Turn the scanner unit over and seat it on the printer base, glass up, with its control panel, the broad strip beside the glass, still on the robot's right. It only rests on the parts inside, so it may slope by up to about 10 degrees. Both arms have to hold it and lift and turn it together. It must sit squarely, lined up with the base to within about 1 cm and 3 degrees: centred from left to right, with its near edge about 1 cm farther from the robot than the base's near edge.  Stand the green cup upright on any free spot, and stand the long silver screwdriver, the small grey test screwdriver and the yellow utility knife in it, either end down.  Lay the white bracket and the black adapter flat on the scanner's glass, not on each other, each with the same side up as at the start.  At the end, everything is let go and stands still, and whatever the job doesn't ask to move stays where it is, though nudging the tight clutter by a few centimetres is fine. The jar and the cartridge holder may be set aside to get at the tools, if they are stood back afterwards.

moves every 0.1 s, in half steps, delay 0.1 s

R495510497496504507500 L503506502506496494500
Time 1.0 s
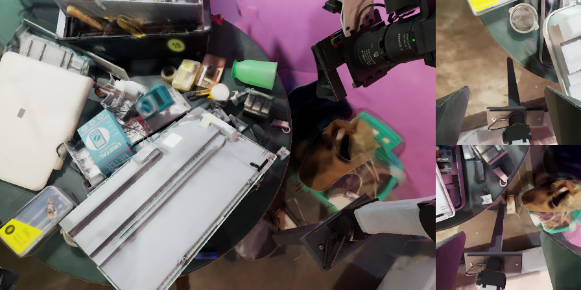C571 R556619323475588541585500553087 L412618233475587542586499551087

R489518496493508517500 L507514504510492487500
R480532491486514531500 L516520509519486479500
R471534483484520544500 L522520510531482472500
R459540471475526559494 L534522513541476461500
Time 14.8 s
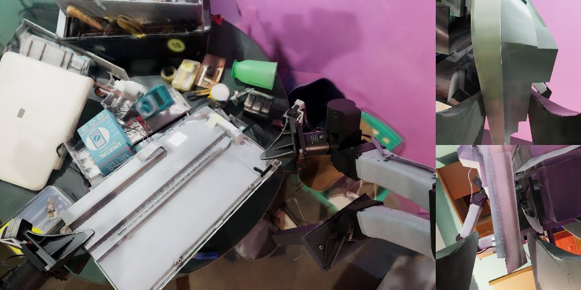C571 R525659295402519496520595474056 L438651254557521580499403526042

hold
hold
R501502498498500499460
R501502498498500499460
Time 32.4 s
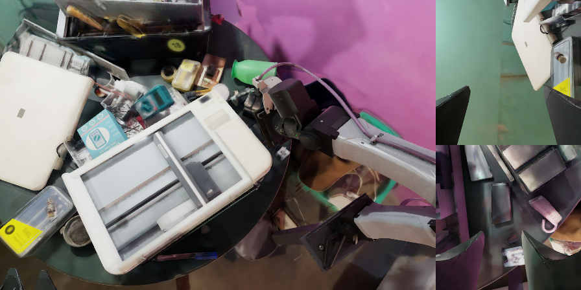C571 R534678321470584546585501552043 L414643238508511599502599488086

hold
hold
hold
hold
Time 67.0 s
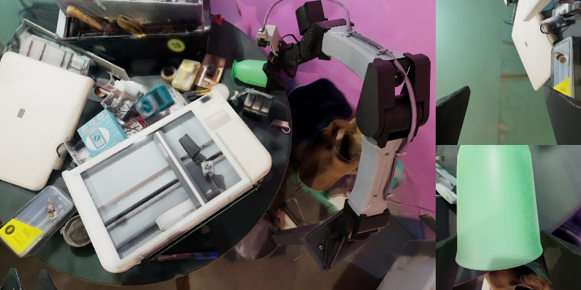C571 R540687369439578514533509594087 L414643238508511599502599488086

R488494497
R491496499
R498498499
hold
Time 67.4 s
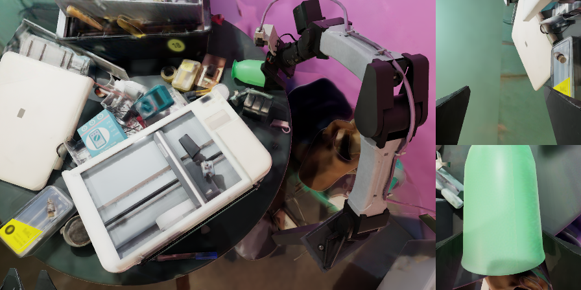C571 R538687369439578513531509595087 L414643238508511599502599488086

hold
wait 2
R500500500500500500460
R500500500500500500460
R500500500500500500460
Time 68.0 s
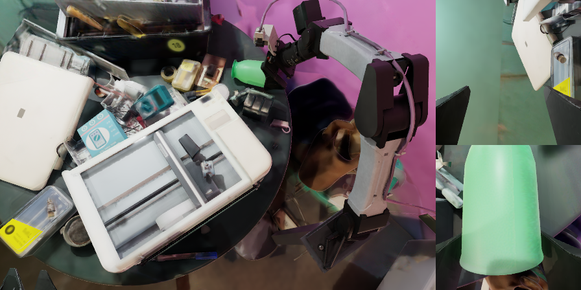C571 R538687368439578513531509595079 L414643238508511599502599488086

R500500500500500500460
R500500500500500500460
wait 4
R502476504506502501490
R503452506512502503490
R507414509521502503490
R510374511531504507490
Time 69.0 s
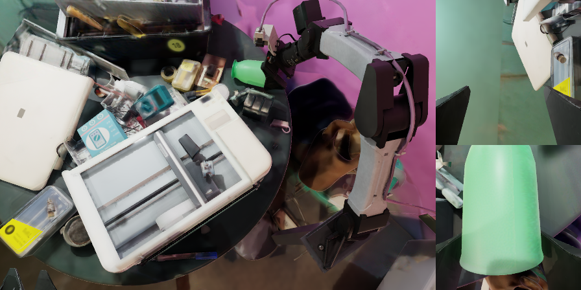C571 R538685369439578514531508595079 L414643238508511599502599488086

R513348510534508509490
R516348505530510508490
R514388496509522512490
R514422492489534515490
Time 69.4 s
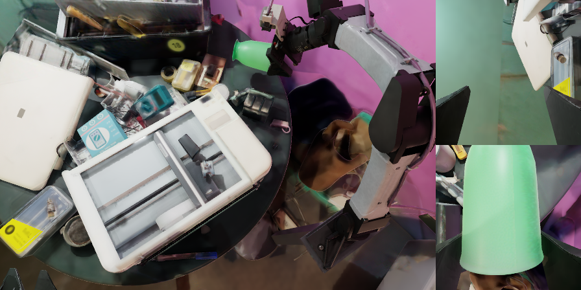C571 R538664370436572526534496594079 L414643238508511599502599488086

R510434483467548520490
R506426474455558525490
R500416461447566527490
R495412446439570529490
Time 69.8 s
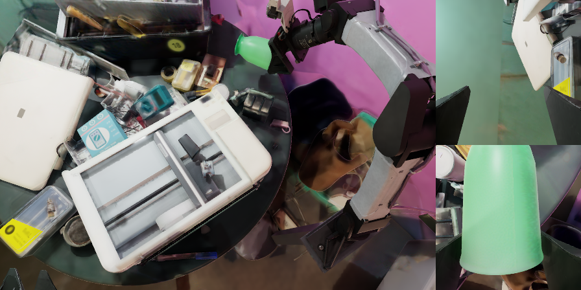C571 R538661365437574523553519583079 L414643238508511599502599488086

R490412434432572530490
R486412429430572529490
R486418425428572525490
R483422423425570521490
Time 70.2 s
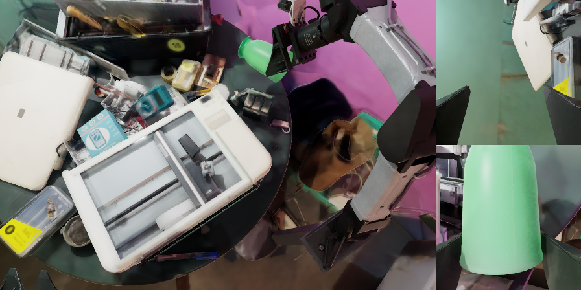C571 R536653351436576512573555540079 L414643238508511599502599488086

R483428423423568517490
R483434423423568513490
R484440428424568507490
R482444427424568504490
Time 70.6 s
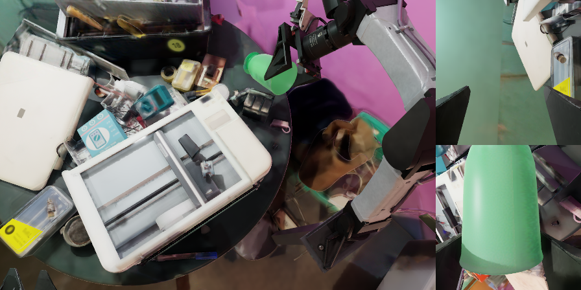C571 R535647340436577501577564495079 L414643238508511599502599488086

R481456429420568497490
R483468430419566492490
R484480440419566485490
R487486446421568481490
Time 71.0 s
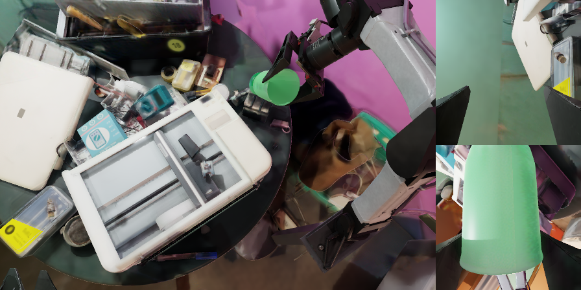C571 R533643330438578487570547447079 L414643238508511599502599488086

R492494458425566477490
R496500463427564474490
R499504474439556474490
R502510480449550472490
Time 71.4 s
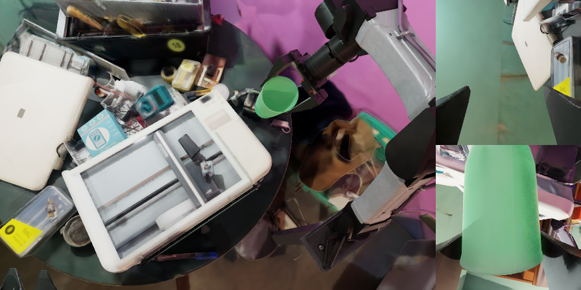C571 R531643324441577475551512415079 L414643238508511599502599488086

R502528485462538478490
R503546488470530480490
R501564487480520483490
R500576488489514487490
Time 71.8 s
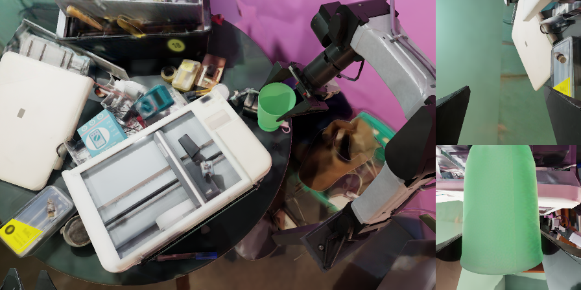C571 R530650324442577472540496408079 L414643238508511599502599488086

R500582484493508489490
R501582482494506490490
R503554483493504491490
R506530485493504491490
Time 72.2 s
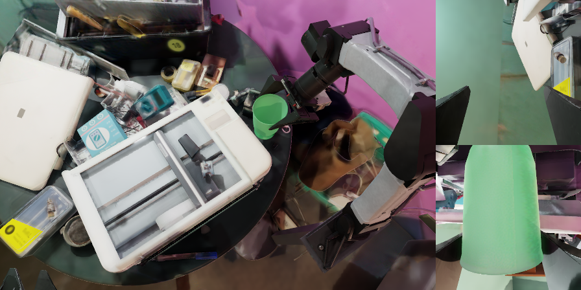C571 R529660322443577471538494408079 L414643238508511599502599488086

R506516490495504493490
R508514491497504494490
R508514491497502494490
R508514491498502492490
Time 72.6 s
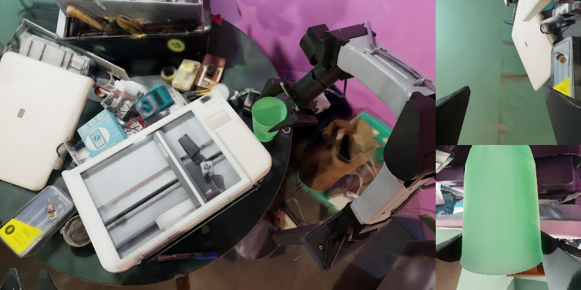C571 R529661322443577471537492408079 L414643238508511599502599488086

R506508494500502493490
R505504496
R501500498
hold
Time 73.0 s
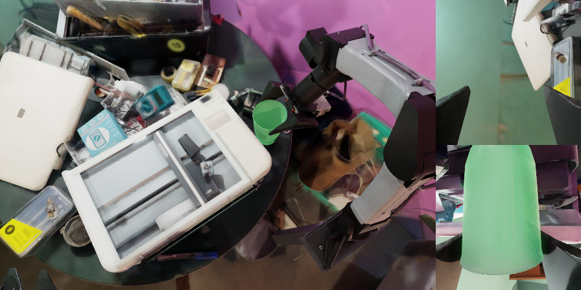C571 R530663321445578470536490407079 L414643238508511599502599488086

R500494500
R500492500
R500494500
hold
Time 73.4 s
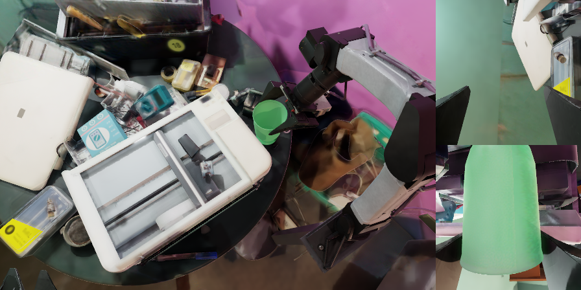C571 R530662321445579471536491407079 L414643238508511599502599488086

hold
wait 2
R497512501
R492526502
R492536502499500502490
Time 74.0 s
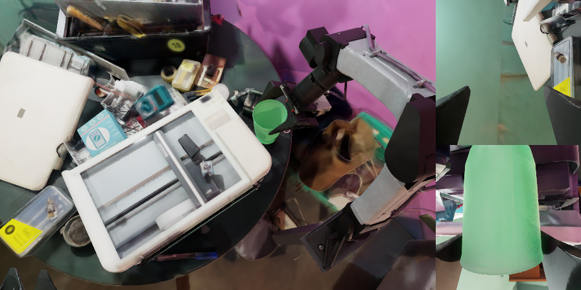C571 R530663322445579473536493407079 L414643238508511599502599488086

R491538499
R497536498
R497534498493500500490
R498528496493500500490
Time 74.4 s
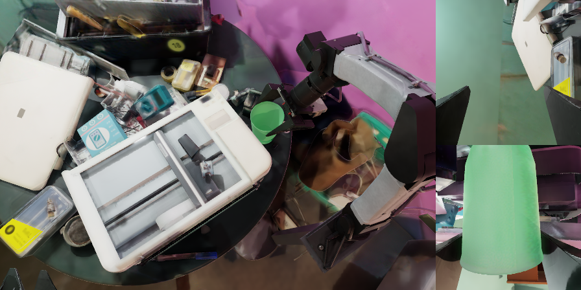C571 R529667322444579474537495407079 L414643238508511599502599488086

R497524498493500500490
R498520496491500499490
R497518498491500499490
R497518498491500499490
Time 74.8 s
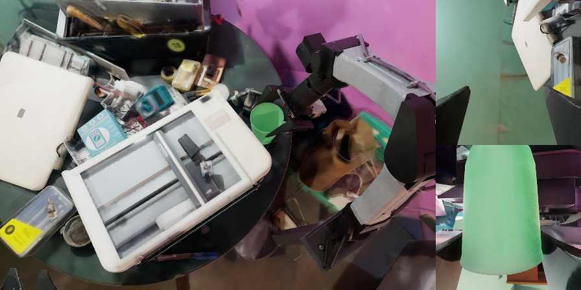C571 R529667322444579474537496407079 L414643238508511599502599488086

R497518498491500499490
R498514499493500500490
R498510499
R500510500
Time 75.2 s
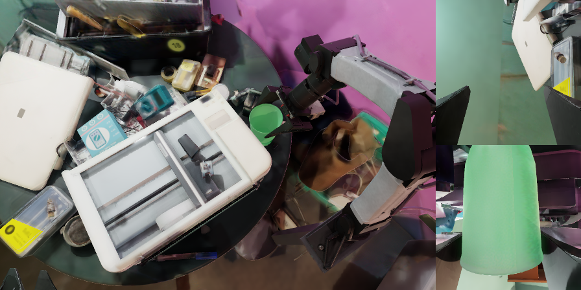C571 R528668322444578472537493407079 L414643238508511599502599488086

R503508499
R504508500
R504508500
R504508500
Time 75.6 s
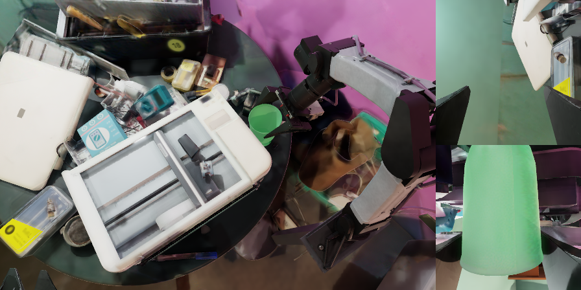C571 R528669322443577471537493407079 L414643238508511599502599488086

R504506500
R504506500
R504506500
R504506500
R504506500
R504506500
R504506500
R504506500
R504506500
R504506500
R504506500500500496514
R504506500500500496509
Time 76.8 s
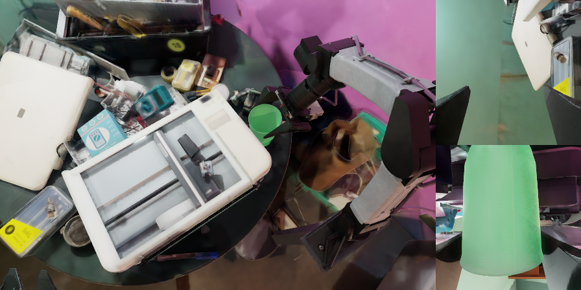C571 R528669322443577471537493407080 L414643238508511599502599488086

R504506500502500497508
R497488501
R493480500502502508500
R490478501502502508500
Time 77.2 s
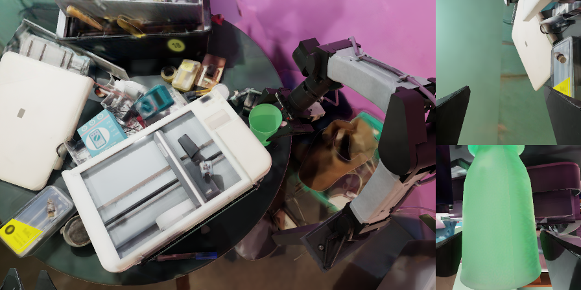C571 R530672322448580470537490408087 L414643238508511599502599488086

R497470505506504510500
R503460506510506511500
R510452511513508510500
R515448514516510509500
R523446516517512510500
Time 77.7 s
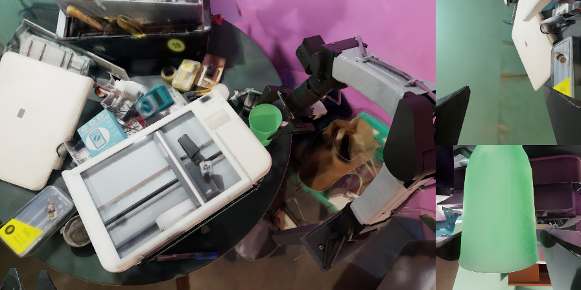C571 R531667323445580476535496406087 L414643238508511599502599488086

R526442515517514510500
R528434519522512510500
R532430521526510511500
R525444517529492510500
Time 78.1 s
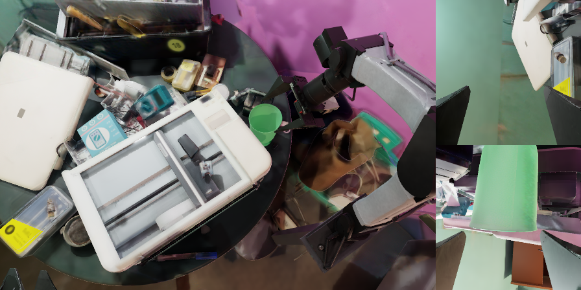C571 R536659326441580488528507404087 L414643238508511599502599488086

R516456512531474511500
R509464512540454514500
R508468518549440515500
R510478527554430515495
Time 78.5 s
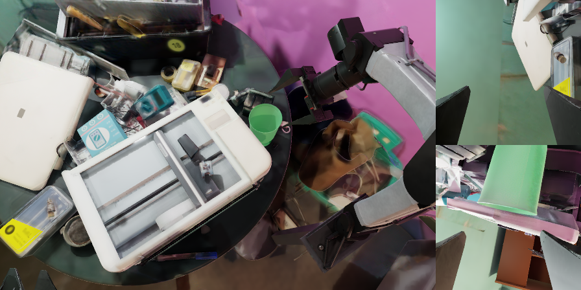C571 R538654327440579492542523412087 L414643238508511599502599488086

R510486531557424517495
R508492537562422520488
R509496540566420522491
R507500543567420523486
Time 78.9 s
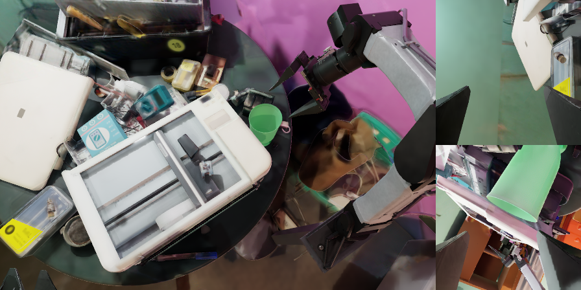C571 R539653331438578490567546442074 L414643238508511599502599488086

R505506547569420524490
R502514552573420526486
R499518553572420528491
R494522557573420529486
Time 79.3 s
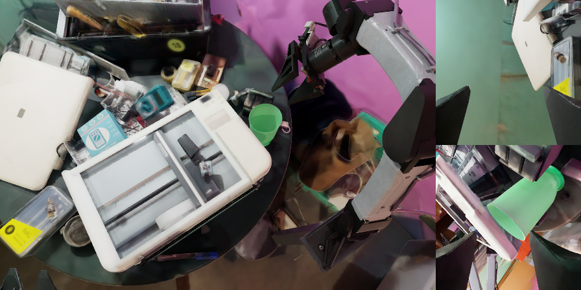C571 R539656338435575490576564489057 L414643238508511599502599488086

R491526559575420530490
R488528560577422531485
R485530561576422533490
R480532562576424533486
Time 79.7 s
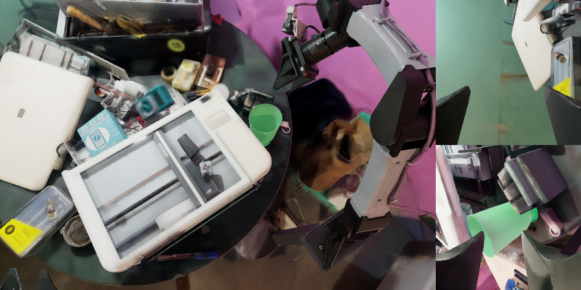C571 R539663348429570489560567544036 L414643238508511599502599488086

R475532562578424534491
R471532557576426533486
R467530552577428536491
R466528547574430536493
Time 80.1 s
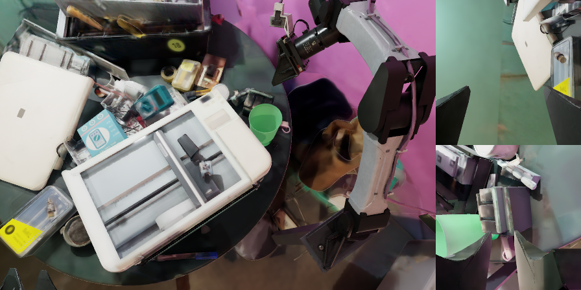C571 R537669356425565487530550581021 L414643238508511599502599488086

R465528544571432537500
R463524539571434537500
R462522533568436538500
R464516523563440539500
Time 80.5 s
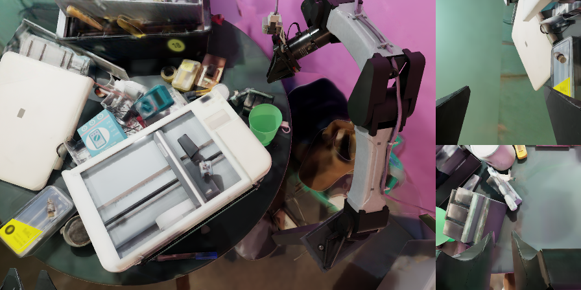C571 R534674360422560482500528596020 L414643238508511599502599488086

R464514518557446541500
R467510513548454537500
R469504510541462533500
R473498510531476525500
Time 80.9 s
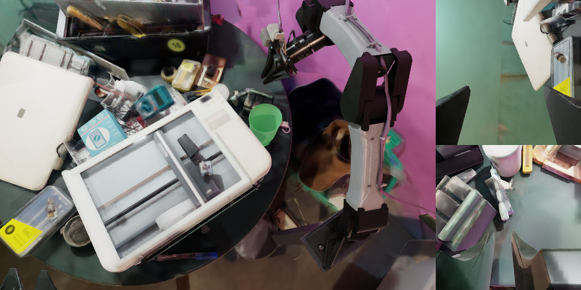C571 R532677360419553475474505596020 L414643238508511599502599488086

R478496510521486519500
R482496508511492513500
R484496504505496512500
R485498505503498511500
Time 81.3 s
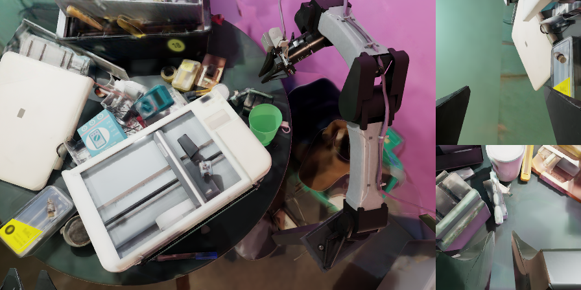C571 R531676361418551475468496595020 L414643238508511599502599488086

R485498505501498510500
R488500505500500507500
R492500502
R496498500
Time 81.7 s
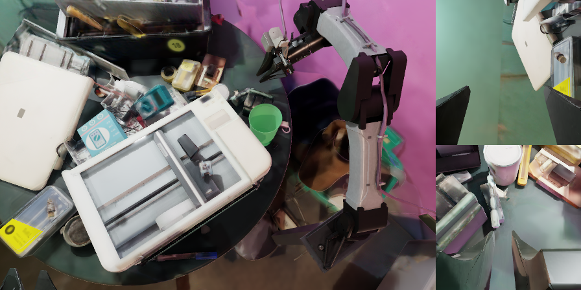C571 R529676361416548475468494595020 L414643238508511599502599488086

hold
hold
hold
hold
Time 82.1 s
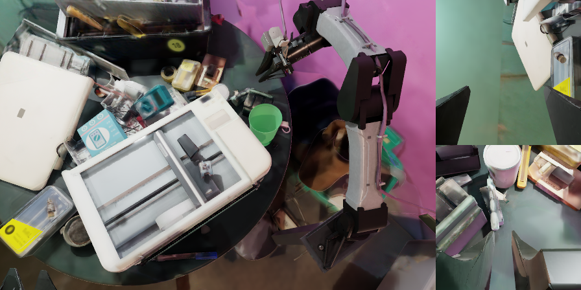C571 R529676361416548475468494595020 L414643238508511599502599488086

R484498495501496498500
R467496492504490500500
R455496490507488500500
R451498492507486500500
R463508492503490499500
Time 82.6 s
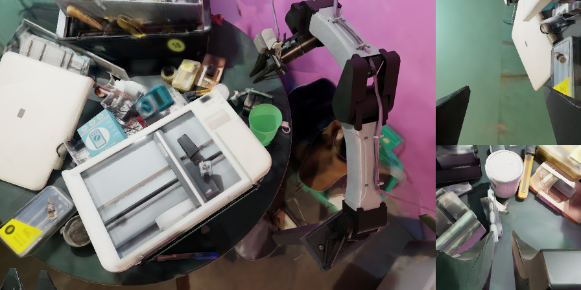C571 R522675359417548471462491592020 L414643238508511599502599488086

R474516494501492498500
R484520491498494496500
R487520490497496498500
R495512488497498498500
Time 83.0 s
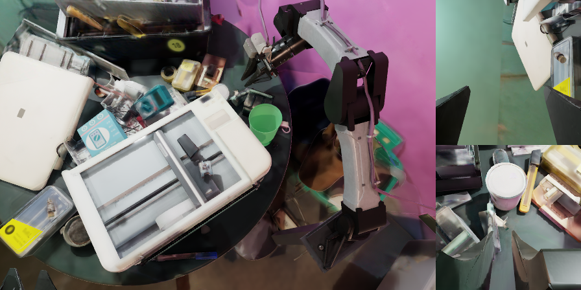C571 R518678357419548467458493591020 L414643238508511599502599488086

R504508486495498497500
R508508482493500496500
R509506480493500496500
R511504477493500496500
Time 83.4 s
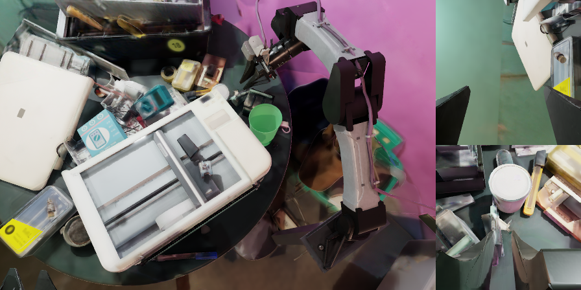C571 R518680355419548465458496591020 L414643238508511599502599488086

R511496481495500497500
R509490484
R508482491
R507480495
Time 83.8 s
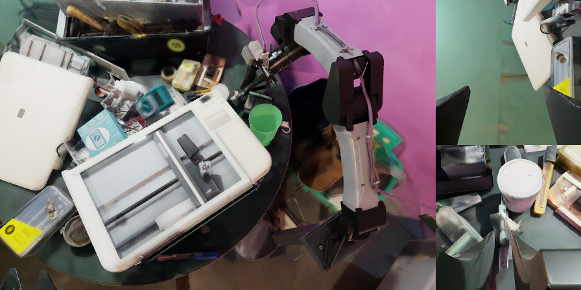C571 R519682353420547463458500591019 L414643238508511599502599488086

R507478495
R506478497
R507480495
R506480497
R505482499
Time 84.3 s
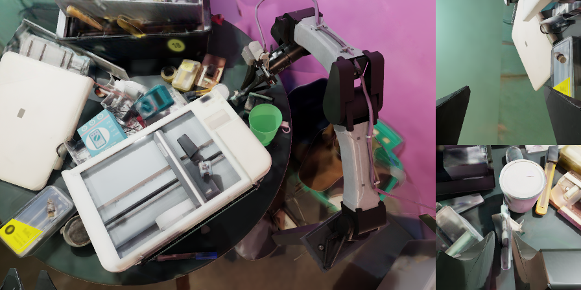C571 R519680352420547463458500591019 L414643238508511599502599488086

R504488500
R503498502
R503504502
R503504502
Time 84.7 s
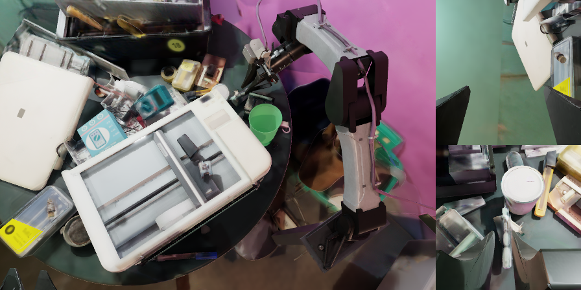C571 R519679352420547464458499591019 L414643238508511599502599488086

R502504501
hold
hold
R499514502
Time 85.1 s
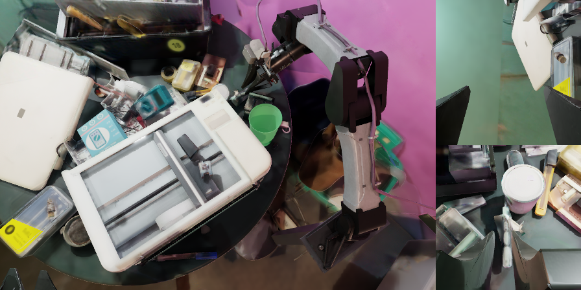C571 R519679352420548464458499591019 L414643238508511599502599488086

R498524503497500498500
R498532503
R498538503494500499500
R498546503492500498500
R498552503490500497500
R500548504492500498500
